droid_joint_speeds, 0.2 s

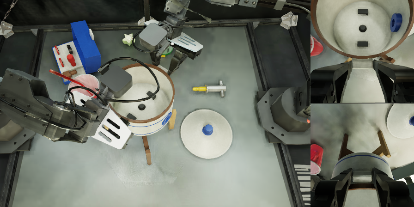R joints -19 7 -4 25 80 -72, 54 -44 230, -37 27 -89, -63 -78 2, 34. L joints -28 5 -2 28 84 -80, -95 75 236, 36 -29 -89, -61 -79 0, 34. Camera -317 -14 778, 44 -1 -90, -3 -100 0

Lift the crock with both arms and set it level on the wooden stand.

[0.08, 0.03, -0.01, 0.01, -0.04, -0.03, 0.64, -0.08, 0.12, -0.13, -0.01, 0.11, -0.14, 0.62]
